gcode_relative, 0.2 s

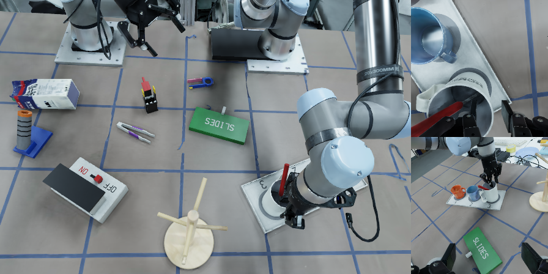R 363 -39 328, 43 66 -62, 67 -69 -27, 88. L 692 267 92, -2 -1 -100, 99 -14 -1, 36. Camera 881 -1 772, -51 8 -86, 2 100 8

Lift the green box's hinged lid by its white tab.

T2 G91 G1 X0.0 Y0.0 Z12.3 A0.0 B0.0 C0.0 S36.0
